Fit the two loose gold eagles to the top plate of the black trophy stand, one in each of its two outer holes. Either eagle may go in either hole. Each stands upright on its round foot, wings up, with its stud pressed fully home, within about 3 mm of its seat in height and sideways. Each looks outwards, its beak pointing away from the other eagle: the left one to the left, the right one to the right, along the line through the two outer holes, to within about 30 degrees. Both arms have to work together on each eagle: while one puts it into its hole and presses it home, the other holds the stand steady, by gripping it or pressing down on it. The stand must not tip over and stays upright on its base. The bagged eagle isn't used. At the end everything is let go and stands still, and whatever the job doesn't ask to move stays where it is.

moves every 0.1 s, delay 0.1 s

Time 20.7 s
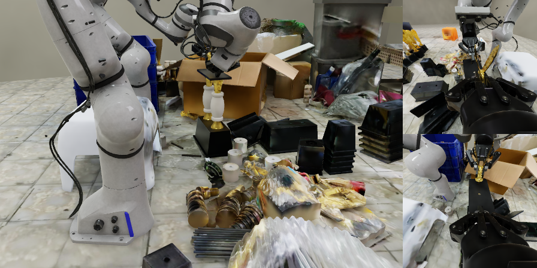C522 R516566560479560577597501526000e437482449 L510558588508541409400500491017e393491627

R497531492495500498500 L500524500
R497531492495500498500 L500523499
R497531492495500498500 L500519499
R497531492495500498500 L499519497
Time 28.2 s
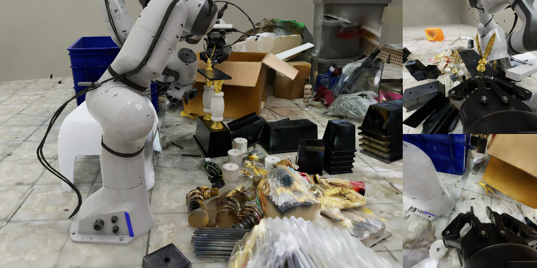C522 R479612616490572569596487527044e486505488 L514566597487540409401500514000e421483629

R512531538505504493500 L504531502503503500500
R509526532504503493500 L504531502503503500500
R508528535504503493500 L504531502503503500500
R509528537505504492500 L504531502503503500500
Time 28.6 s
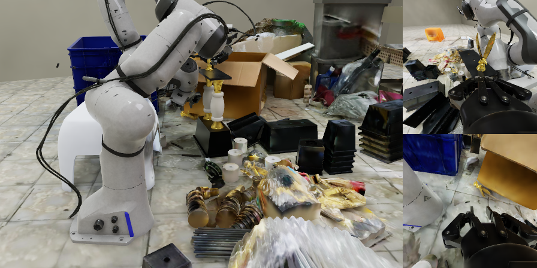C522 R484619625495569572596485521044e494519495 L514566597487540409401500514000e421483629

R507523532504503492500 L504531501503503500500
R506526533504503492500e489536530 L504531502503503500500
R506525532504503492500e484532530 L504531502503503500500
R506523531504504492500 L504531502503503500500
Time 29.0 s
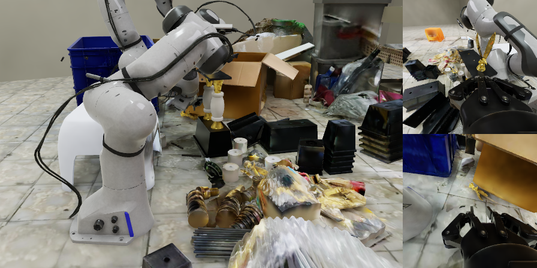C522 R488625634499566575597481517044e496530501 L514566597487540409401500514000e421483629

R501516522502503493500 L504531502503503500500
R499514520502502493500 L504531502503503500500
R499511519502501493500 L504531501503503500500
R499511518502501493500 L504531502503503500500
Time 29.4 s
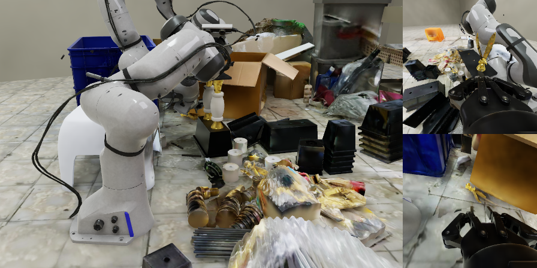C522 R490629640503564577597479513044e494536506 L514566597487540409401500514000e421483629

R498512516501501494500 L504531502503503500500
R496510512501501494500e484510514 L504531502503503500500e525498498
R495508511501500494500 L504531501503503500500
R495507510501500494500 L504531502503503500500
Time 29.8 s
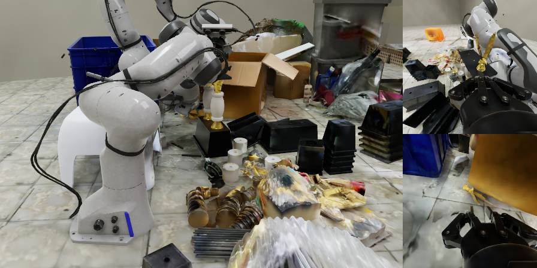C522 R492631643505563577597478511044e492540508 L514566597487540409401500514000e421483629

R494506508501499494500e487507510 L504531502503503500500e525498498
R494507508501499494500 L504531502503503500500
R494508509500499494500 L504531502503503500500
R494508509500500494500 L504531502503503500500
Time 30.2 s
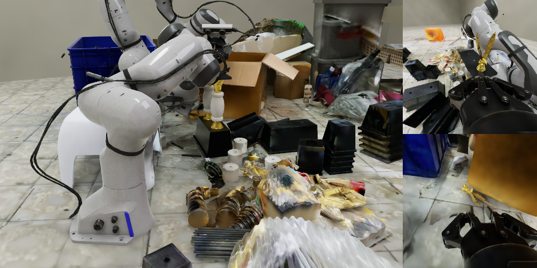C522 R493632645506562578597477511044e491541510 L514566597487540409401500514000e421483629

R492506508500499495500 L504531502503503500500
R491505507500499495500 L504531502503503500500
R491504505500499495500 L504531502503503500500
R492503503500499496500 L504531502503503500500
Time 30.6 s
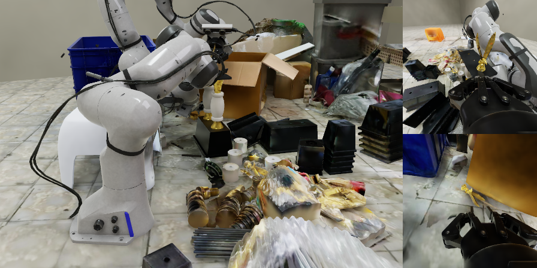C522 R493633647507562578597476510044e490542511 L514566597487540409401500514000e421483629

R491503502500499496500 L504531502503503500500
R491503502500498496500 L504531502503503500500
R491503502500498495500 L504531502503503500500
R491503502500498495500 L504531502503503500500
R491503502500498495500 L504531502503503500500
R491503502500498495500 L504531502503503500500
R491503502500498495500 L504531502503503500500
R492503501500499496500 L504531502503503500500
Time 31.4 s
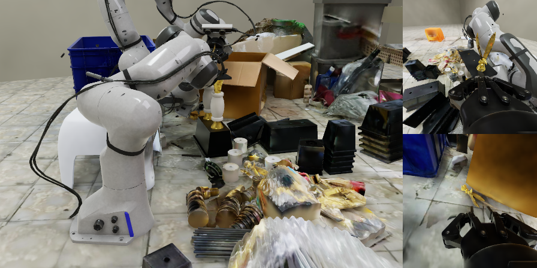C522 R493634647507562578596475510044e489543511 L514566597487540409401500514000e421483629

R495502500 L504531502503503500500
R498501500 L504531502503503500500
L504531502503503500500
R502500499 L504531502503503500500
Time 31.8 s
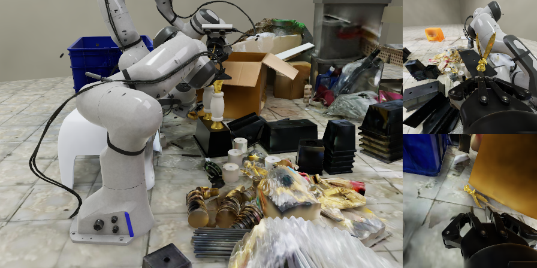C522 R490634647508562578596473511044e488543512 L514566597487540409401500514000e421483629

R502500499 L504531502503503500500
L504531502503503500500
L504531502503503500500
L504531502503503500500
L504531502503503500500
L504531502503503500500
L504531502503503500500
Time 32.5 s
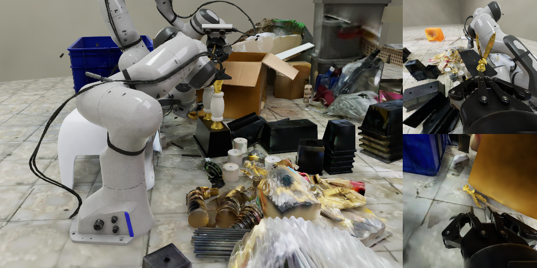C522 R491634647509561578596473511044e487543512 L514566597487540409401500514000e421483629

L504531502503503500500
L504531502503503500500
R502506509499500500492 L504531502503503500500
R504511517499500500492 L504531502503503500500
R503511518500500500494 L504531502503503500500
R501511520 L504531502503503500500
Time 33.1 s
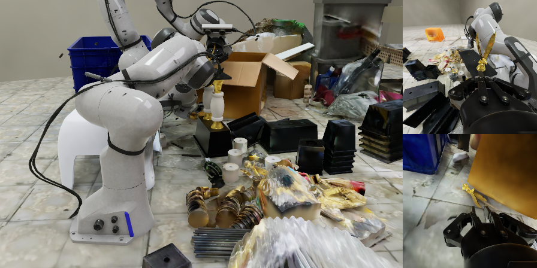C522 R492636649510562578595471511035e486544514 L514566597487540409401500514000e421483629

R500512520 L504531502503503500500
R501510516 L504531502503503500500
R502510516 L504531502503503500500
R502509515500500503500 L504531502503503500500
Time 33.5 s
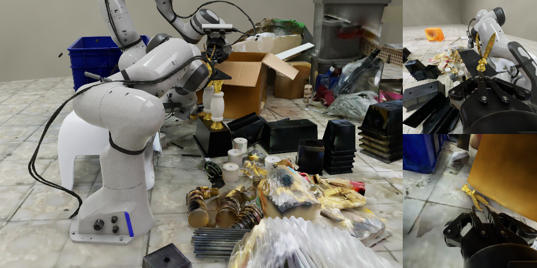C522 R492639653510561578595470511035e482548517 L514566597487540409401500514000e421483629

R502508513500500503500 L504531502503503500500
R501507512500500503500 L504531502503503500500
R501508512 L504531502503503500500
R500507510 L504531502503503500500
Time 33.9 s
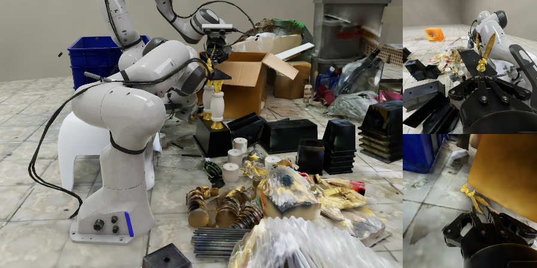C522 R493641656510561578595470511035e479551518 L514566597487540409401500514000e421483629

R500505508 L504531502503503500500
R499503506 L504531502503503500500
R499503504499500503484e495501502 L504531502503503500500e525498499
R497503502499500503484 L504531502503503500500
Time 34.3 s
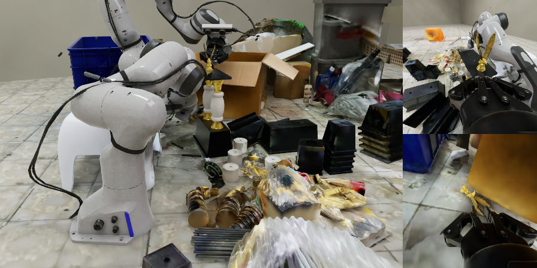C522 R493642657510561578595470511034e477552519 L514566597487540409401500514000e421483629

R497503502499500503488e497501501 L504531502503503500500e525498499
R495503501500500503500 L504531502503503500500
R495503501500500503487 L504531502503503500500
R495503501500499502487 L504531502503503500500
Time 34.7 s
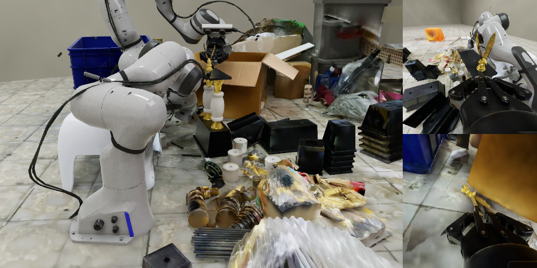C522 R492642658510561578595471511019e476552519 L514566597487540409401500514000e421483629

R496503501500500502480 L504531502503503500500
R498502501500500502489 L504531502503503500500
R499502501500500501494 L504531502503503500500
R499502501500500501495 L504531502503503500500
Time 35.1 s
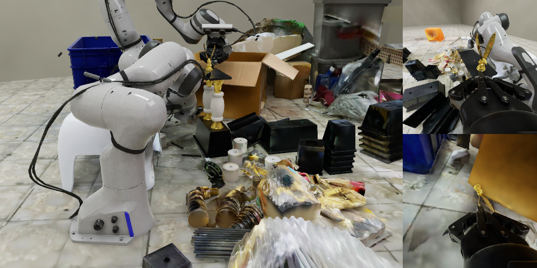C522 R491643658510562578595471511005e476553520 L514566597487540409401500514000e421483629

R499502501500500501495 L504531502503503500500
R499502501500500501495 L504531502503503500500
R499502501 L504531502503503500500
R499502501 L504531502503503500500
L504531502503503500500
L504531502503503500500
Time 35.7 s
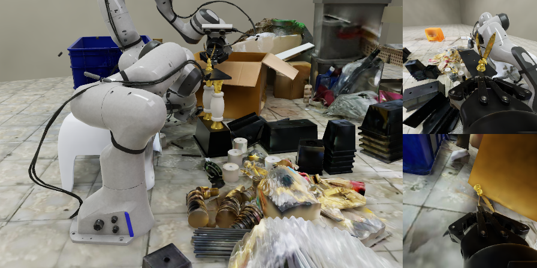C522 R491643658510561578595472510005e476553520 L514566597487540409401500514000e421483629

L504531502503503500500
L504531502503503500500
R500502499 L504531502503503500500
R500502499 L504531502503503500500
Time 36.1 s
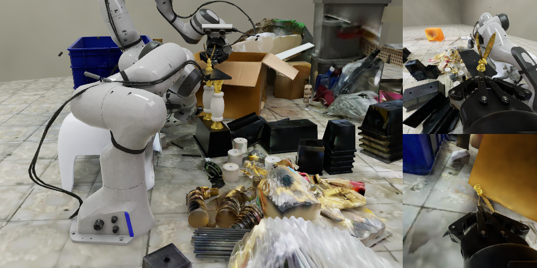C522 R491643658510561578595472510005e476553520 L514566597487540409401500514000e421483629

R500502499 L504531502503503500500
R500502499 L504531502503503500500
R500502499 L504531502503503500500
R500502499 L504531502503503500500
R500502499 L504531502503503500500
R500502499 L504531502503503500500
R500502499 L504531502503503500500
R502494493 L504531502503503500500
R503487488 L504531502503503500500
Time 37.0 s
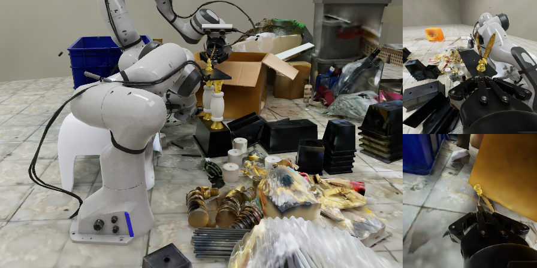C522 R491643658510561578595472510005e476553519 L514566597487540409401500514000e421483629

R503477475 L504531502503503500500
R502468464 L504531502503503500500
R496463456498495497495 L504531502503503500500
R490461450496490495495 L504531502503503500500
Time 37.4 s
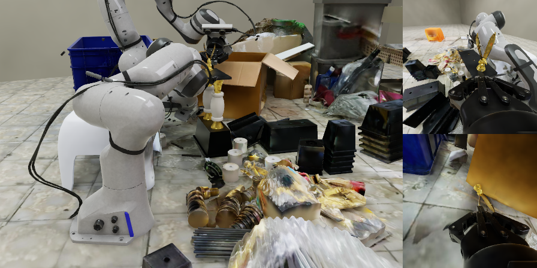C522 R493640653510562578596474508005e482550516 L514566597487540409401500514000e421483629

R488466453496489494495 L504531502503503500500
R487469449495488491495 L504531502503503500500
R486471446494486489495e506434469 L504531502503503500500
R488476452494488490495e499440473 L504531502503503500500
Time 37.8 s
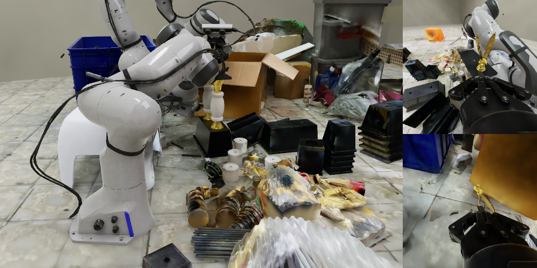C522 R491632643505564577594471518005e490539509 L514566597487540409401500514000e421483629

R489475450493487490495 L504531502503503500500
R490474447492487490495 L504531502503503500500
R494477455493489491495 L504531502503503500500
R495474451493488490495 L504531502503503500500
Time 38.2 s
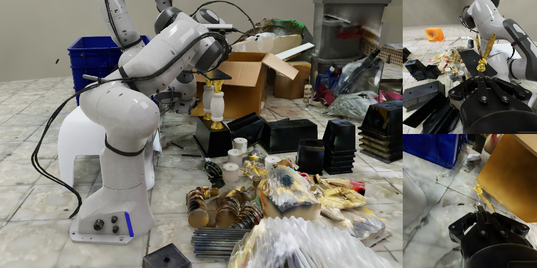C522 R486627634502567575588464530005e491527503 L514566597487540409401500514000e421483629

R495473447492486488495 L504531502503503500500
R494469442491484485495 L504531502503503500500
R494465439490483484495 L504531502503503500500
R494460437490482482495 L504531502503503500500
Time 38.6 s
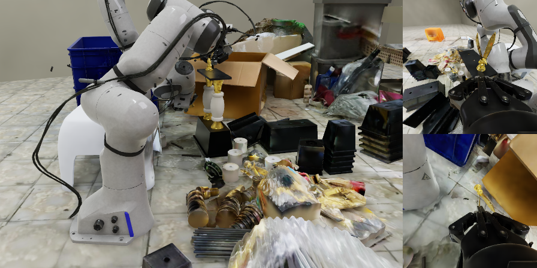C522 R483620624498570571579458544005e487514496 L514566597487540409401500514000e421483629

R495456436490482481495 L504531502503503500500
R497453436491483480495 L504531502503503500500
R498451438492483479495 L504531502503503500500
R499450441494483478495 L504531502503503500500
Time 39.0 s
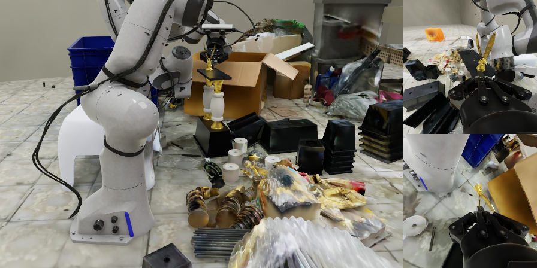C522 R479609612495575566562450561005e475498485 L514566597487540409401500514000e421483629

R501450444495482478495 L504531502503503500500
R505450447496482478495 L504531502503503500500
R508451449496482478495 L504531502503503500500
R511452452498483478495 L504531502503503500500
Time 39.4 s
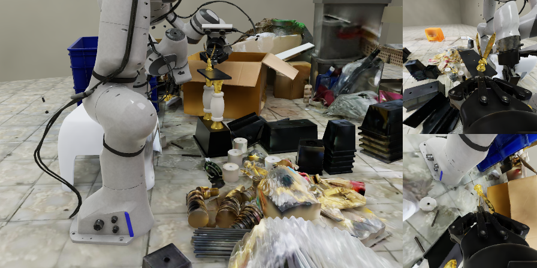C522 R476595602497577563537442572005e461487471 L514566597487540409401500514000e421483629

R512452455499483479495 L504531502503503500500
R514452458500482479495 L504531502503503500500
R518451461501482480495 L504531502503503500500
R522451463502482481495 L504531502503503500500
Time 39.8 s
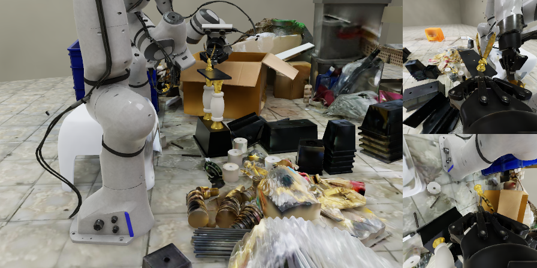C522 R477582594498577563509437577005e445483459 L514566597487540409401500514000e421483629

R522452465503482482495 L504531502503503500500
R522454467504481483495 L504531502503503500500
R522456468504481484495 L504531502503503500500
R523459469504481484495 L504531502503503500500
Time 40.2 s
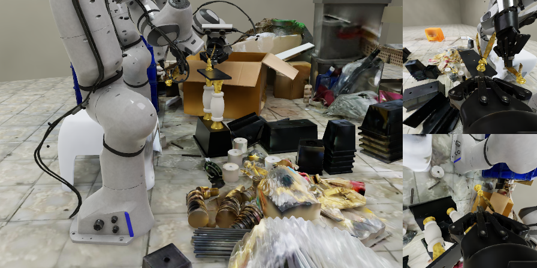C522 R482568588497575566481435574005e436483449 L514566597487540409401500514000e421483629

R524460470504481485495 L504531502503503500500
R525462471504480486495 L504531502503503500500
R526462472504480486495 L504531502503503500500
R527463474504479486495 L504531502503503500500
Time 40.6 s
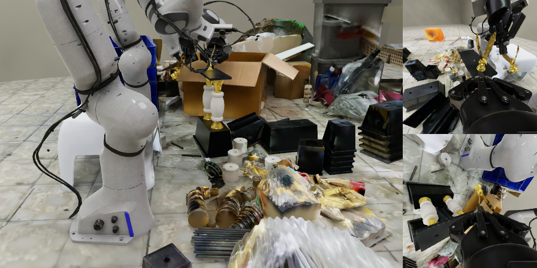C522 R489557583494573568456437564005e433483443 L514566597487540409401500514000e421483629

R528464476504479486495 L504531502503503500500
R530467476503479486495 L504531502503503500500
R531469476502479486495 L504531502503503500500
R532472476502479486495 L504531502503503500500
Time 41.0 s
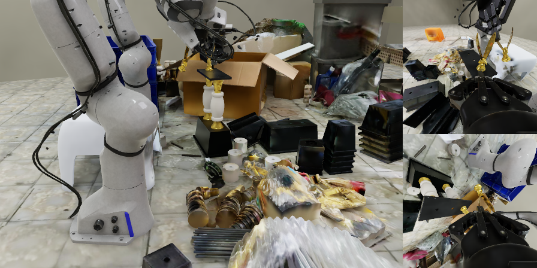C522 R496547578488570570434441547005e434483439 L514566597487540409401500514000e421483629

R533474476502479486495 L504531502503503500500
R534478477501479486495 L504531502503503500500
R535481478500479486495 L504531502503503500500
R536485479500479485495 L504531502503503500500
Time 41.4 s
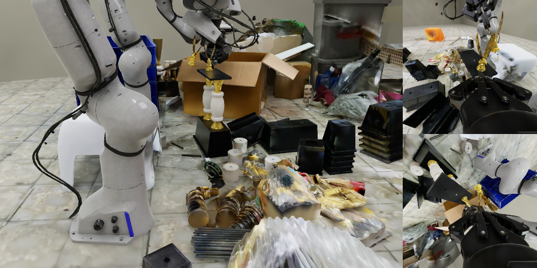C522 R504539572481570569418450528005e437482438 L514566597487540409401500514000e421483629

R536488481500480486495 L504531502503503500500
R528493484499486490495 L504531502503503500500
R527497485498487490495 L504531502503503500500
R524499485498487490495 L504531502503503500500
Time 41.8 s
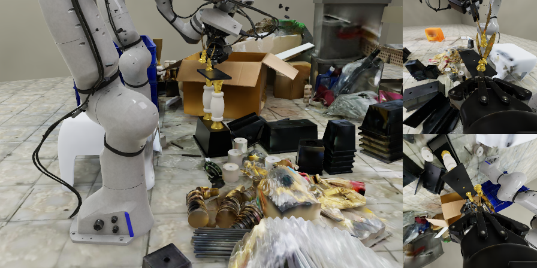C522 R512535568477570567408461509005e442482440 L514566597487540409401500514000e421483629

R524500485498488490495 L504531502503503500500
R520500486497492493495 L504531502503503500500
R517503488497494494495 L504531502503503500500
R514506489497495494495 L504531502503503500500
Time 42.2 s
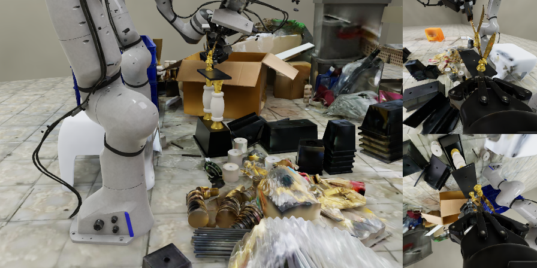C522 R516535567475572565405469497005e445481442 L514566597487540409401500514000e421483629

R513508489497495494495 L504531502503503500500
R513509488497495494495 L504531502503503500500
R514509488497496495495 L504531502503503500500
R514509488497496495495 L504531502503503500500
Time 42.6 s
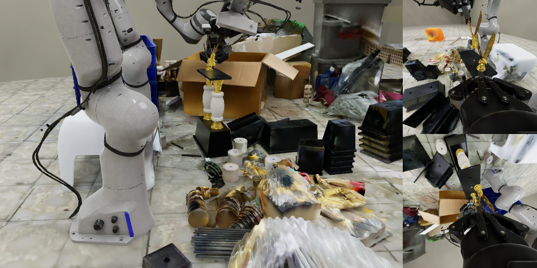C522 R518537567474573563404475490005e447481443 L514566597487540409401500514000e421483629

R512506488497498496495 L504531502503503500500
R510503489497499497495 L504531502503503500500
R508501489497500498495 L504531502503503500500
R508500489497501499495 L504531502503503500500
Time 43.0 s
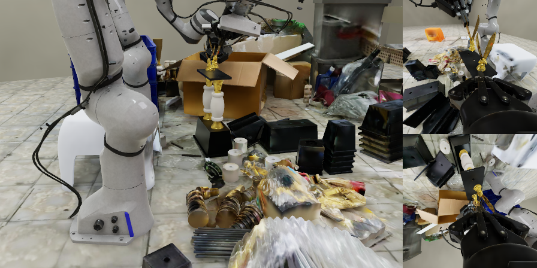C522 R519539567474573563404477486005e448481444 L514566597487540409401500514000e421483629

R508500488496502499495 L504531502503503500500
R508500488496502499495 L504531502503503500500
R508501488496502499495 L504531502503503500500
R508501489497502499495 L504531502503503500500
R507501489497502499495 L504531502503503500500
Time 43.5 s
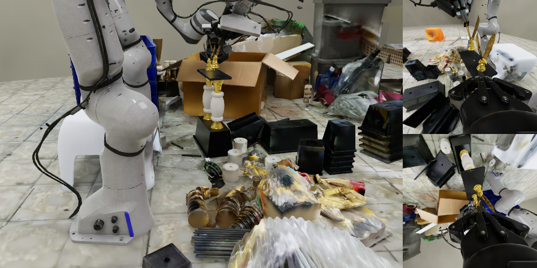C522 R519539567474574562404478485005e448481444 L514566597487540409401500514000e421483629

R507501489497502499495 L504531502503503500500
R507501489497502499495 L504531502503503500500
R507501489497502499495 L504531502503503500500
R507501489497502499495 L504531502503503500500
R506500490497502500495 L504531502503503500500
R503499493498502500495 L504531502503503500500
R500498496 L504531502503503500500
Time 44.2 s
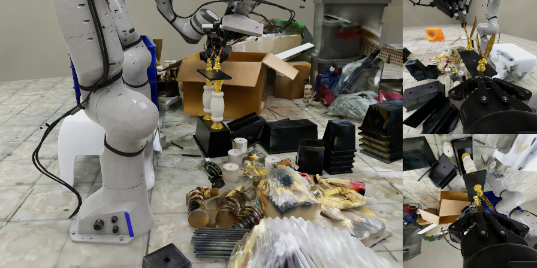C522 R521539565475575561403479486005e448481444 L514566597487540409401500514000e421483629

R498498498 L504531502503503500500
R498498498 L504531502503503500500
R498497498 L504531502503503500500
R499497497 L504531502503503500500
R499497498 L504531502503503500500
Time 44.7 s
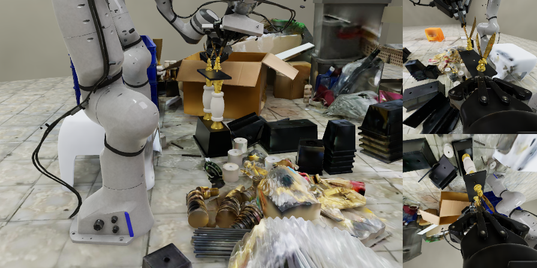C522 R521539564475575561403479486005e448481444 L514566597487540409401500514000e421483629

R499498498 L504531502503503500500
R499499498 L504531502503503500500
L504531502503503500500
L504531502503503500500
L504531502503503500500
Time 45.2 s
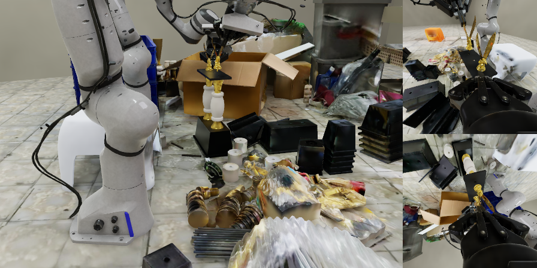C522 R521539564475575561403479487005e448481444 L514566597487540409401500514000e421483629

L504531502503503500500
L504531502503503500500
L504531502503503500500
L504531502503503500500
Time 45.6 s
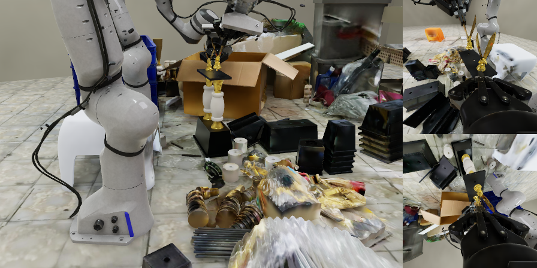C522 R521539564476575561403478488005e448481443 L514566597487540409401500514000e421483629

L504531502503503500500
R502505501 L504531502503503500500
R505509502 L504531502503503500500
R505514502 L504531502503503500500
R505518503 L504531502503503500500
R505520504 L504531502503503500500
R505521505 L504531502503503500500
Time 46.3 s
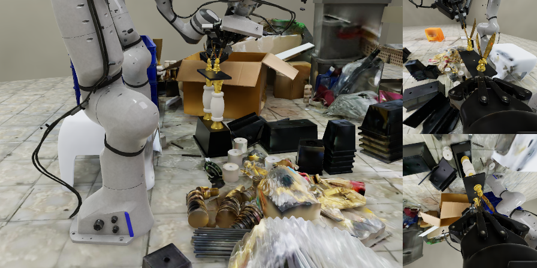C522 R521541563475576560403477488005e448481443 L514566597487540409401500514000e421483629

R505520505 L504531502503503500500
R503520505 L504531502503503500500
R501521504 L504531502503503500500
R501521503 L504531502503503500500
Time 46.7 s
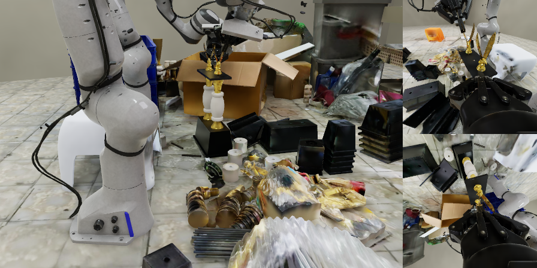C522 R522544564476576560403478489005e449481444 L514566597487540409401500514000e421483629

R501520503 L504531502503503500500
R501521502 L504531502503503500500
R501523502 L504531502503503500500
R501525502 L504531502503503500500
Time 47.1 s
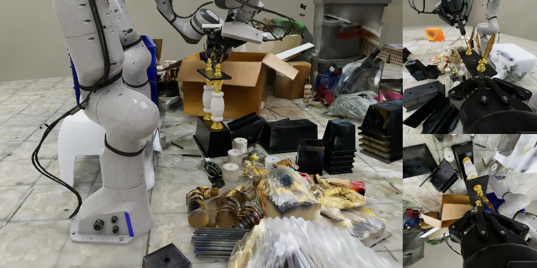C522 R522546564476576560403478489005e449481444 L514566597487540409401500514000e421483629

R501525502 L504531502503503500500
R501525503 L504531502503503500500
R501524502 L504531502503503500500
R501524503 L504531502503503500500
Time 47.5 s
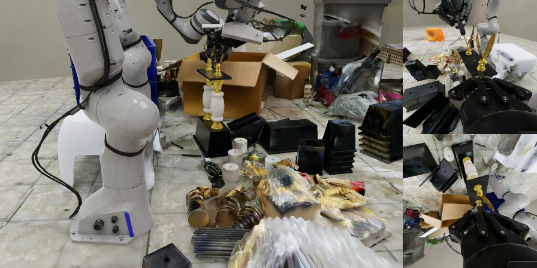C522 R522546564476576561403478489005e449481444 L514566597487540409401500514000e421483629

R501524502 L504531502503503500500
R501524502 L504531502503503500500
R501524502 L504531502503503500500
R501524502 L504531502503503500500
R501524502 L504531502503503500500
R501524502 L504531502503503500500
R500515501 L504531502503503500500
R500505500 L504531502503503500500
R500503500 L504531502503503500500
R500500500 L504531502503503500500
R500500500500498500514 L504531502503503500500
R500500500500498500512 L504531502503503500500
R500500500500498500511 L504531502503503500500
L504531502503503500500
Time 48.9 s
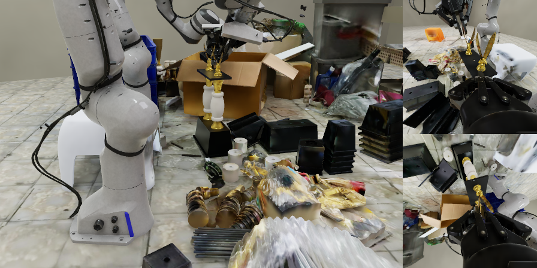C522 R521546564475576561403477489016e449481444 L514566597487540409401500514000e421483629

R502500500 L504531502503503500500
R503499500 L504531502503503500500
R503499501 L504531502503503500500
R503499501 L504531502503503500500
R503499501 L504531502503503500500
R503500501 L504531502503503500500
R503500501 L504531502503503500500
R505493495 L502516501503503500500
R507487490 L500502500503503500500
R508484488 L499495500503503500500
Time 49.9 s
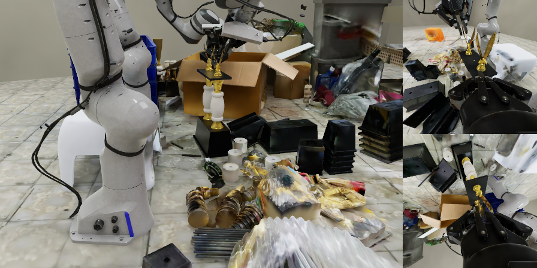C522 R521545563475576560403477488017e449481444 L514566597487540409401500514000e421483629

R511472478 L502479517503502500500
R514462470 L505463536503502500500
R511469475 L504466535
R507479485 L502477527
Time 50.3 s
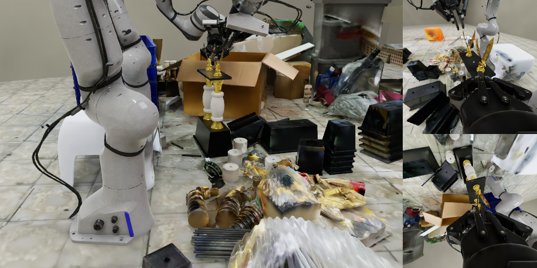C522 R525538557474576560403477487017e448481442 L515561600487542410401501515000e420483629

R502492495 L500491515
L498499507500503502500
R501502502 L497501505500503502500
R501502502 L498501505500503502500
